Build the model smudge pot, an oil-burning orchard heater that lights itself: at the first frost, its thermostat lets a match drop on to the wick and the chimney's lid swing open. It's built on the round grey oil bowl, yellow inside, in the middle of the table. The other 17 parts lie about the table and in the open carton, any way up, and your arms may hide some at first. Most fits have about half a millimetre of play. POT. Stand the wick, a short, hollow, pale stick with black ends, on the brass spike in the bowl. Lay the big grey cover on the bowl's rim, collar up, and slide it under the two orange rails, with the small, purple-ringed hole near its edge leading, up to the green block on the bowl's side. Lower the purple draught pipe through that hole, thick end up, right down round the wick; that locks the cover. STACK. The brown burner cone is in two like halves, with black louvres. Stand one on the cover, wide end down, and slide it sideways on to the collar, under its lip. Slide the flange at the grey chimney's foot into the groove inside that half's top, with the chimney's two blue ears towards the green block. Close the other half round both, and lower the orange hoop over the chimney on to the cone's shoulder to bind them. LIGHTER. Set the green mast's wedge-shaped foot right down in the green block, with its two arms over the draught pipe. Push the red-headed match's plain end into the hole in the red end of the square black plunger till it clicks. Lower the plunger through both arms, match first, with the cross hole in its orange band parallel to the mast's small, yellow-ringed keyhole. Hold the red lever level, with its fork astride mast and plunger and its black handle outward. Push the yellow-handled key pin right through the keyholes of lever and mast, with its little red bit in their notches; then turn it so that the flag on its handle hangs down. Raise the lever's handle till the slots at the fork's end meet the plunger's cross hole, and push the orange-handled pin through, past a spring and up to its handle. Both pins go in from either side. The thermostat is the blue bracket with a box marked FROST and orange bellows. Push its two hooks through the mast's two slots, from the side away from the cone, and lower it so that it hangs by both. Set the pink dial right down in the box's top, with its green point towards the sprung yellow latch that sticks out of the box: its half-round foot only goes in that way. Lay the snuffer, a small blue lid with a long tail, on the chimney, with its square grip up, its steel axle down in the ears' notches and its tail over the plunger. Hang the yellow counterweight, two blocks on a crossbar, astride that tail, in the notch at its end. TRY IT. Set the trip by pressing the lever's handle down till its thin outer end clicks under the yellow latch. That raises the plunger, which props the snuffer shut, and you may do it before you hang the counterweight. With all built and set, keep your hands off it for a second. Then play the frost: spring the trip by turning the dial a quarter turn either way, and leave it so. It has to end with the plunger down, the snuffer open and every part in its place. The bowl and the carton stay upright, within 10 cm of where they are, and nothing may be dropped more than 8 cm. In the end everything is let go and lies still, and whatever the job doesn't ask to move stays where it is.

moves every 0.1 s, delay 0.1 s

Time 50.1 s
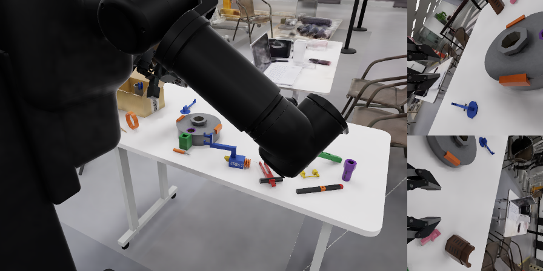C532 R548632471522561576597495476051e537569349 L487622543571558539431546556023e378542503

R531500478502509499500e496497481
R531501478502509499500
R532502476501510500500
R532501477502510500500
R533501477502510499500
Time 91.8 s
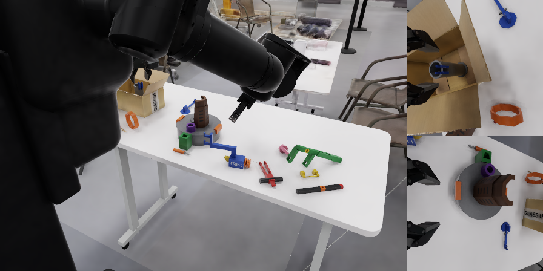C532 R529638501460586530545490589068e533561405 L431629566486596522418501442057e378543502

L496507499
L498504499
hold
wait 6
L498505501500499501500
L497511502
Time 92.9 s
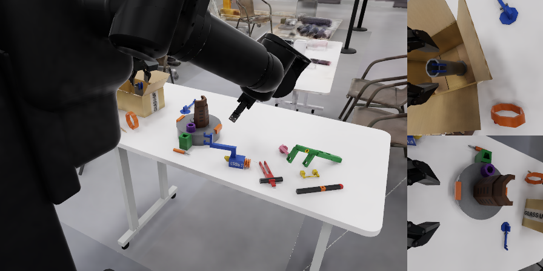C532 R529638501460586530545490589068e533561405 L430631566485597521419500442057e379545502

L496518503
L495522503
L495520503
L496516502
L497512501
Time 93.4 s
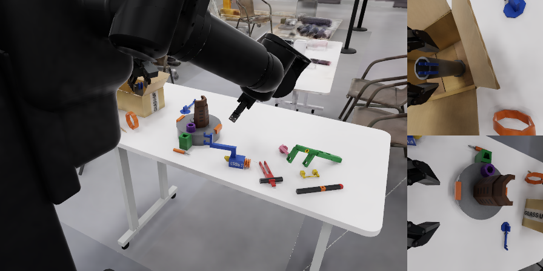C532 R529638501460586530545490589068e533561405 L429640568485596522419500441057e382548501

L498509500
L498506500
L499504500
L499502499499500500460
L499501498499500500460
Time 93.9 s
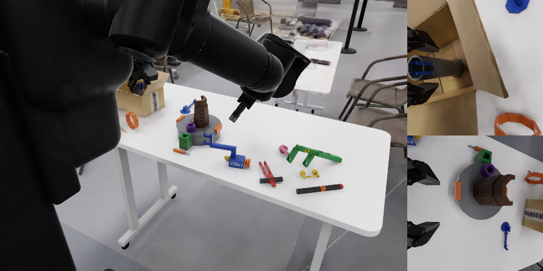C532 R529638501460586530545490589068e533561405 L428642568485596521419500441046e384550501

L499501499500500500460
L499501500500500500462
L499501500500500500462
L499500500500500500462
L499497500
L499493500
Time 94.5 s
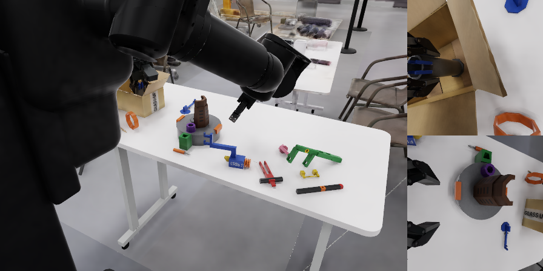C532 R529638501460586530545490589068e533561405 L428642568485597521419500441040e384549501

L500485500
L501478501
L501483502
L501491503
L501497502
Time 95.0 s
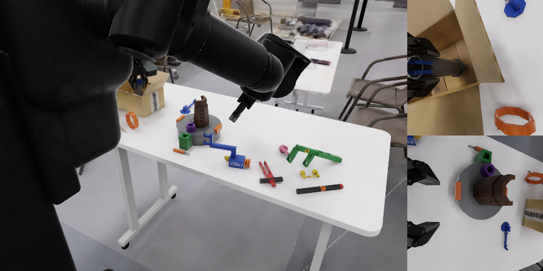C532 R529638501460586530545490589068e533561405 L428637567485597521419500441040e381547502

L501497502
L501497502
L501497502
L501498501
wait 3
L500493500
L500487500
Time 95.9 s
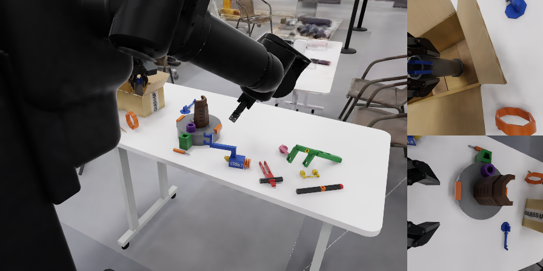C532 R529638501460586530545490589068e533561405 L428635567484597521419500442040e380545502

L500477501
L499470501
L500467502
L500467502
L502466501
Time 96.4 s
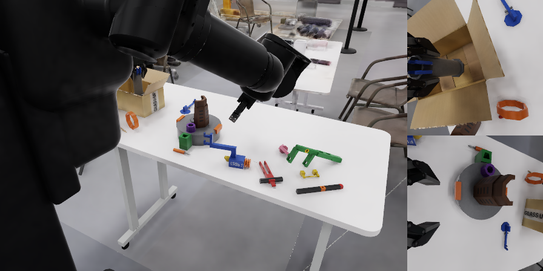C532 R529638501460586530545490589068e533561405 L428620567484597521419499442040e375540503

L503465499500501499490
L509461493500505499490
L514458488501508500490
L522459483501512499490
L525462479500514499490e495492500
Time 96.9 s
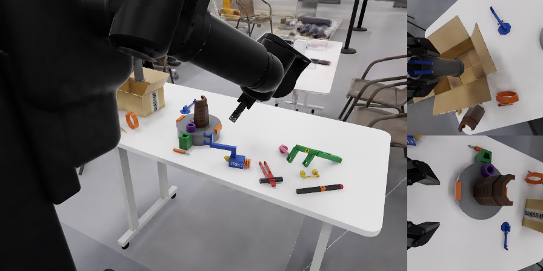C532 R529638501460586530545490589068e533561405 L433603562487596523413499451040e372535503

L526475477500516499490e499497500
L527488477500517499490
L517498483500511500490
L519499483500512500490
L523500479500516500490
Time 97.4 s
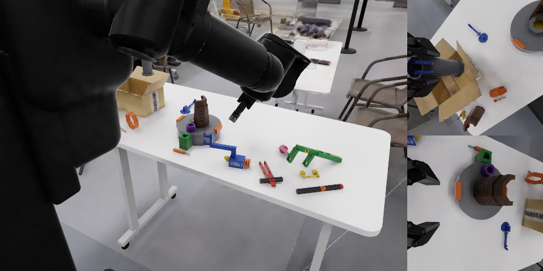C532 R529638501460586530545490589068e533561405 L446596551494597525403500477040e373533503

L519500483500512500490
L518501483500512500490
L523501478500516500490
L520501481500513500490
L519501483500512500490
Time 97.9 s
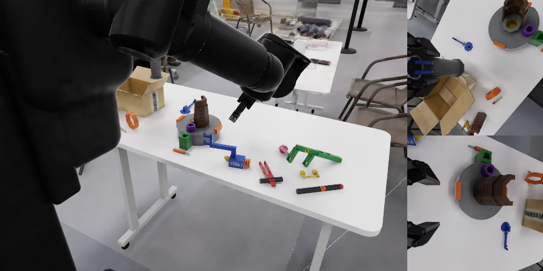C532 R529638501460586530545490589068e533561405 L455596543499597526400500498040e376532504

L523501479499515500490
L519501482499512499490
L519501482500512499490
L523501478500516500490
L520501481500513500490
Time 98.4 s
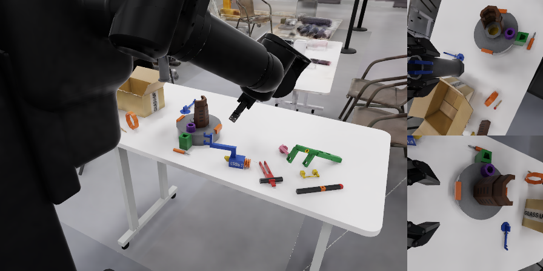C532 R529638501460586530545490589068e533561405 L466596533506597525403500522040e381532505

L519501483500512500490
L522502479500515500490
L519502482499511500490e514506500
L517508484499507500490e514510499
L521515480499506500490
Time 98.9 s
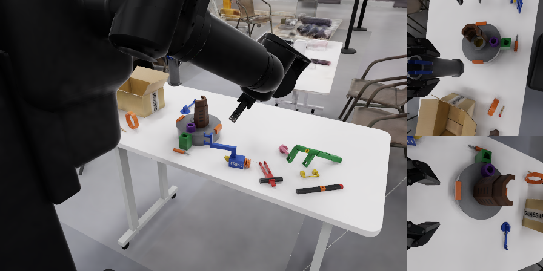C532 R529638501460586530545490589068e533561405 L475596525510596524408500540040e388533505

L520515478499506500490
L517515483499503500490
L514515487
L513515487
L510513490
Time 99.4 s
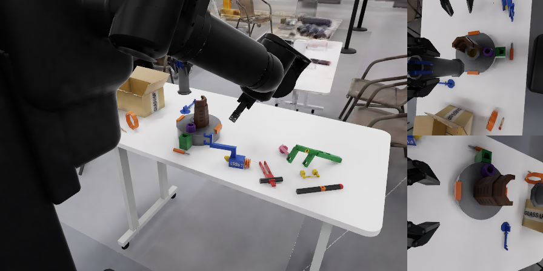C532 R529638501460586530545490589068e533561405 L484603517512597523411500545040e395537504

L508511492
L505508494
L504507495
L505506496
L505507495
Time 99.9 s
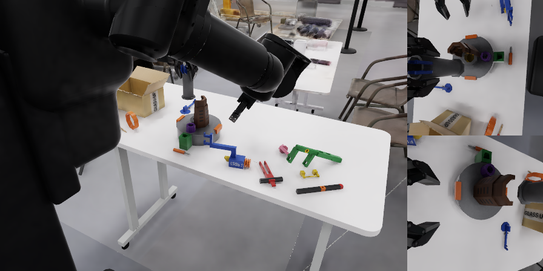C532 R529638501460586530545490589068e533561405 L487605514512597523411500545040e399538504

L505507495
L505507495
L503505497
L501503498
L500503499
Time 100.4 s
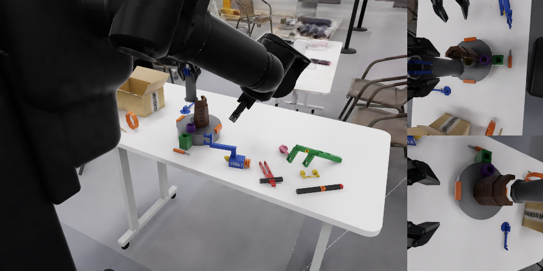C532 R529638501460586530545490589068e533561405 L489607513512597523411500545040e401539503

L499503499
L499503499
L499503499
hold
hold
hold
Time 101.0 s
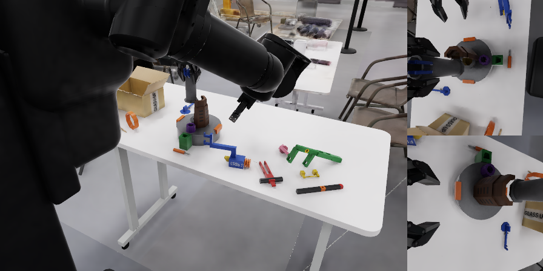C532 R529638501460586530545490589068e533561405 L489608512512597523411501545040e401539503

hold
L500500501
L500500502501500500490
L502500501
L503500498
L505500497
L505500497
L505500497
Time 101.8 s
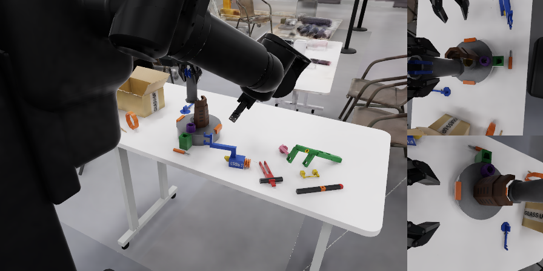C532 R529638501460586530545490589068e533561405 L491608512512596523411500545040e402540503

L506500497
L508500496
L508500495
L506500496
L504500496
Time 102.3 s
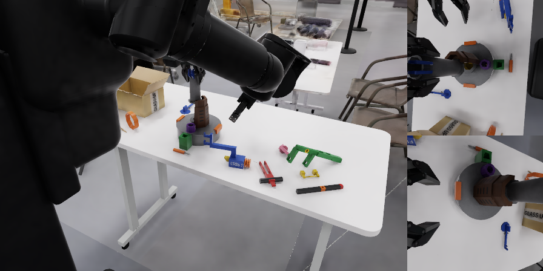C532 R529638501460586530545490589068e533561405 L493607511512596524411500545040e405540502

L503500496
L504500497
L505501498
L505501497
L504501495
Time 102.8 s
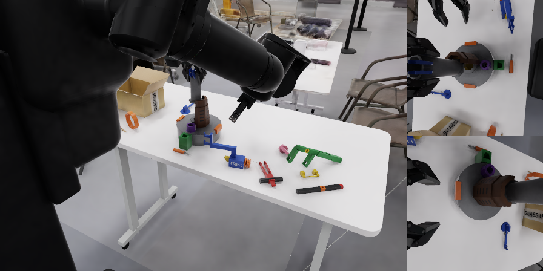C532 R529638501460586530545490589068e533561405 L494607511511596524410499544040e406540502

L504501495
L505501494
L506501494
L506501494
L505501495
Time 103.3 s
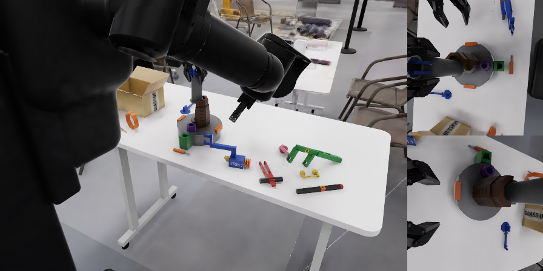C532 R529638501460586530545490589068e533561405 L496607510512596524410500545040e407540502

L502501497
hold
L500501498
L500501498
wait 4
L500501500
L500500500500502500490
L502500499
L503501499
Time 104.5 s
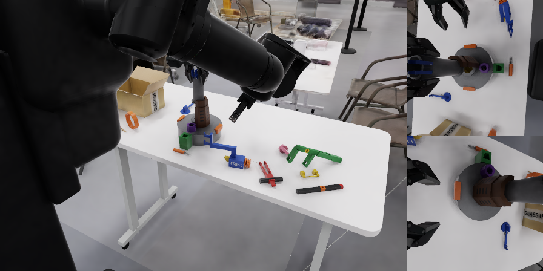C532 R529638501460586530545490589068e533561405 L496607510512596523411500546040e408540502

L502501499
hold
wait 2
L500501500501500500514
L500501500501500500509
L500501500500500501507
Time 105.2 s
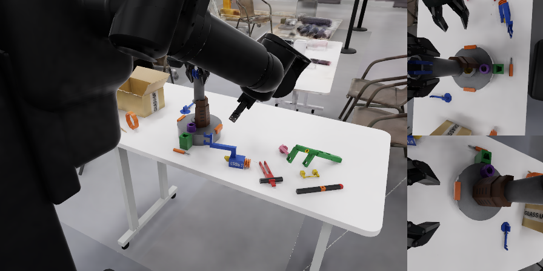C532 R529638501460586530545490589068e533561405 L497608509512596524411500546047e408540501

L501498502
L500498503
L500498502
L500498502
L500498501
hold
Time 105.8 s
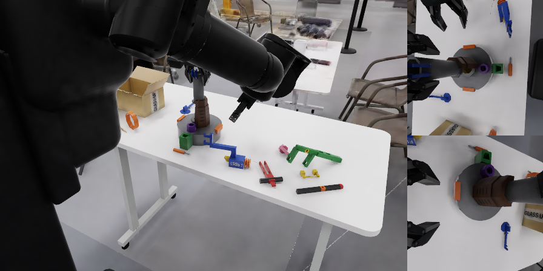C532 R529638501460586530545490589068e533561405 L497608509512596524411499546048e409540501

hold
hold
L499494499
L499488497
L498479495
L497473494
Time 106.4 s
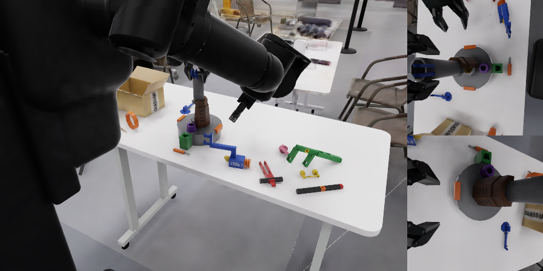C532 R529638501460586530545490589068e533561405 L496603508511597524411499546048e408538502

L497470495
L496471496
L490473506501501499500
L484475515502502499500
L480480524502502499530
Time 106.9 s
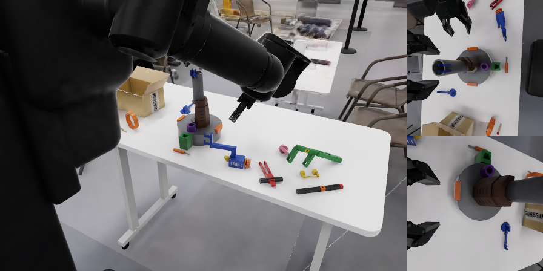C532 R529638501460586530545490589068e533561405 L492590509512596524412499548048e403533504

L479485527501503499530
L480488527501502500521
L480488527501502500506
L479488527501502499500
L479489528501501499500
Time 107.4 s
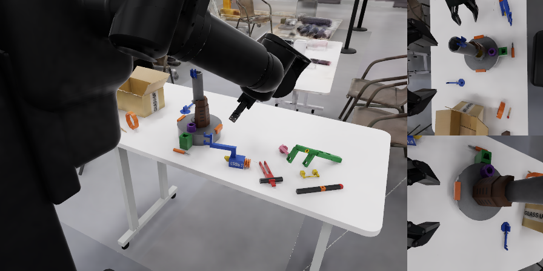C532 R529638501460586530545490589068e533561405 L480583523514596526415498552077e393528505

L476497525501502500500
L473504523
L477506518500501500500
L477513512499501501500
L475521508
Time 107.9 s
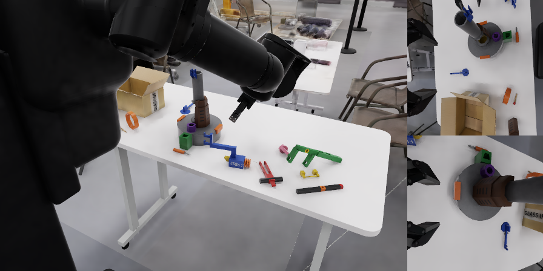C532 R529638501460586530545490589068e533561405 L470584532515595526417498555077e385528505

L473526507498501502500
L473527505498501502500
L473528506498501502500
L472529505498501503500
L472528505498501503500
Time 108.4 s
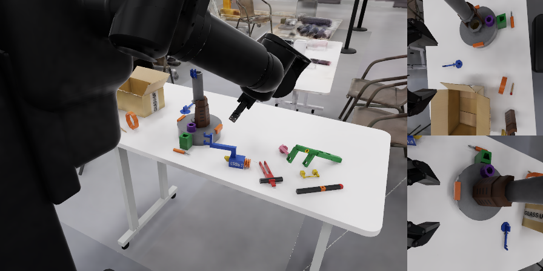C532 R529638501460586530545490589068e533561405 L457596536513596524418497557077e376531504

L472528506497501502500e485514495
L472528506497501502500e486514495
L473529505
L472528505498500502500
L472527504498501502500
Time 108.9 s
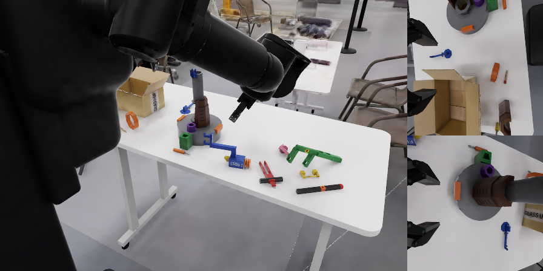C532 R529638501460586530545490589068e533561405 L444609540511597521419496558077e370536502

L471526504497501502500
L469526503497500502500
L470524503497500502500
L467520499496500503500
L464515497496500503500
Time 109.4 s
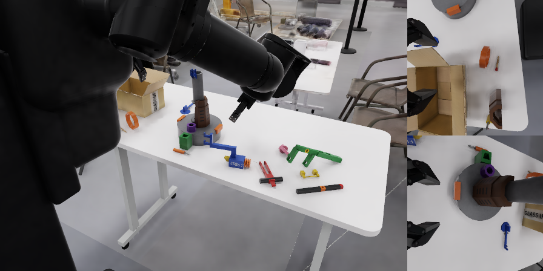C532 R529638501460586530545490589068e533561405 L428620542508598517420497560077e363537500

L465512496496499503500
L465510494495499503500
L464508492495499502500
L462506493495499503500
L462506492495499503500
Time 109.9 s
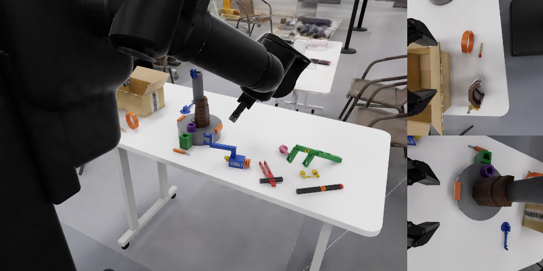C532 R529638501460586530545490589068e533561405 L411623539504600509419498559077e356537497

L463506492495499503500
L465506493495499503500
L478505495497499502500
L482506496498499501500
L483508495497500501500
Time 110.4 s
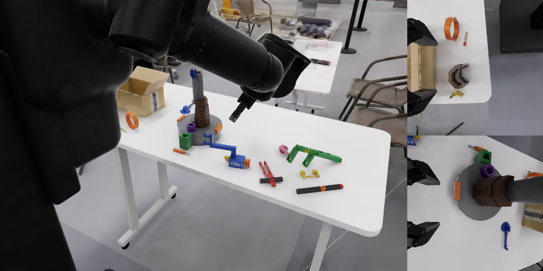C532 R529638501460586530545490589068e533561405 L399625538501600504419498558077e351536494

L483509494497500501500
L487508495498499501500
L488506496
L492505497498500501500
L494506497
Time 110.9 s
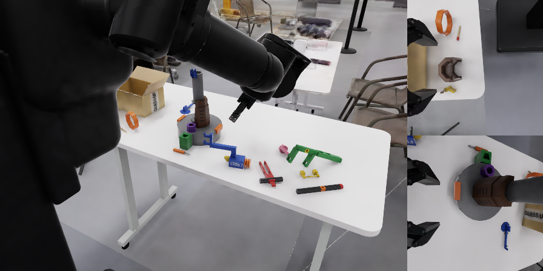C532 R529638501460586530545490589068e533561405 L393627536500600502418499558077e349536493

L496508497
L496509497
L495509497
L497506497
L498504498
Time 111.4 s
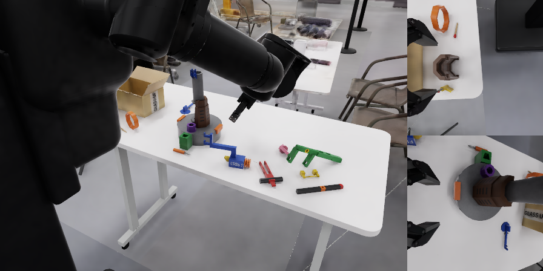C532 R529638501460586530545490589068e533561405 L391630536500600501418499558077e349536493

L499502498
L499502498
L499502498
L499502498
L500502499
L500501499
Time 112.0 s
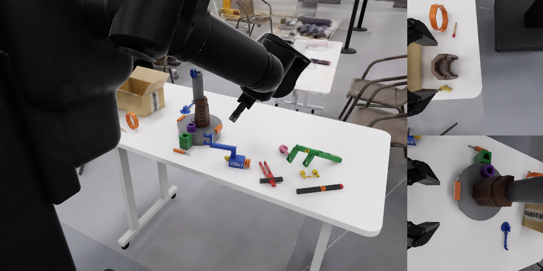C532 R529638501460586530545490589068e533561405 L391630536499600501418499558077e349537493

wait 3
L501506500499499501500
L501512500498499502500
L500519500
L499522500
L499519498
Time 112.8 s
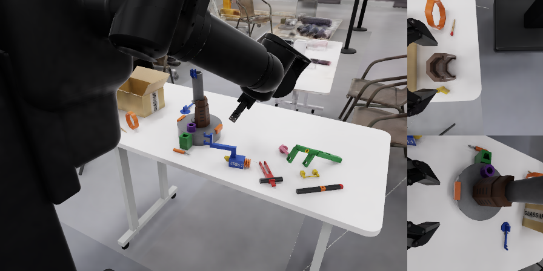C532 R529638501460586530545490589068e533561405 L391637536498600499418499557077e352539494

L499515498
L499511500
L499509500
L500505500
L500503500
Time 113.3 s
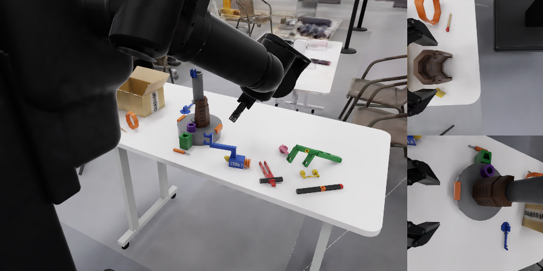C532 R529638501460586530545490589068e533561405 L391642535498600499418499557077e353541495

L500502501500500500460
L500501500500500500460
L500500500500500500460
L500500500500500500460
L500500500500500500460
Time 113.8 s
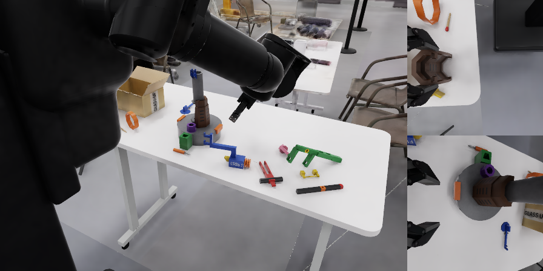C532 R529638501460586530545490589068e533561405 L391642535498600499418499557060e353541495

L500500500500500500460
L500496500
L500493500
L500485501
L501478503
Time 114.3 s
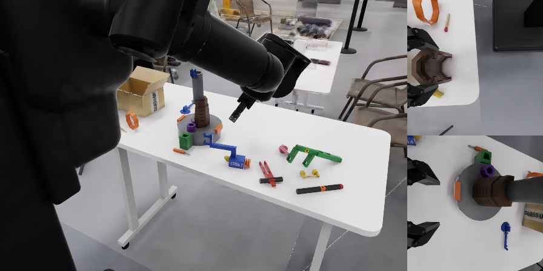C532 R529638501460586530545490589068e533561405 L390640534497600498418499557060e353540494

L502483504
L502492504
L501497502
L501498502
L501498502
L501498502
L501498501
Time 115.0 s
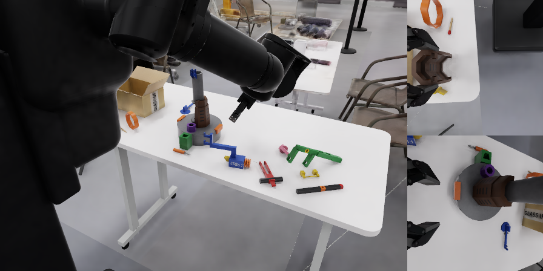C532 R529638501460586530545490589068e533561405 L391636535498600498418499557060e351538494

hold
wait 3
L503489499500498500490
L506479499500496500490
L510463500501492500490
L513452499501490500490
